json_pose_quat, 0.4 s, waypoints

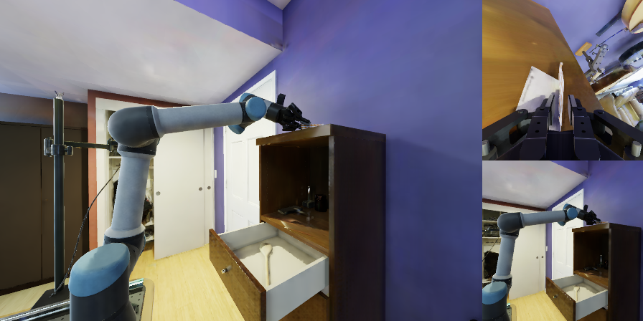R 644 -133 638, 53 -71 -47, -41 -69 60, 18. Camera 120 -539 497, 50 87 0, 87 -50 0
{"arm": {"position": [0.644, -0.133, 0.638], "rotation": [0.383, 0.852, -0.083, 0.347], "gripper": 0.018}}

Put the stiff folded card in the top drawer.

{"arm": {"position": [0.636, -0.136, 0.648], "rotation": [0.381, 0.854, -0.080, 0.345], "gripper": 0.000}}
